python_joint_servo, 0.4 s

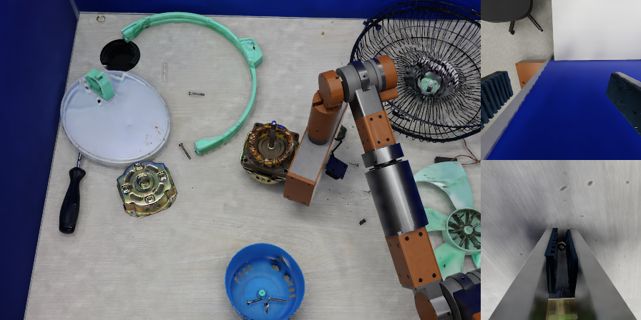R joints 137 -105 -103 -62 -1 111 131, 476 -87 13, 0 0 -100, -93 37 0, 7. L joints -8 44 103 113 15 151 151, 260 461 443, 0 1 -100, 100 -2 0, 88. Camera 62 20 955, 43 1 -90, 3 -100 0
right.servo_j([2.388, -1.833, -1.801, -1.078, -0.010, 1.931, 2.292])
right.gripper.move(0.007)
left.servo_j([-0.143, 0.760, 1.802, 1.969, 0.254, 2.634, 2.644])
left.gripper.move(0.088)

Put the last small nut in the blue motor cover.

right.servo_j([2.392, -1.833, -1.800, -1.124, -0.009, 1.981, 2.291])
right.gripper.move(0.000)
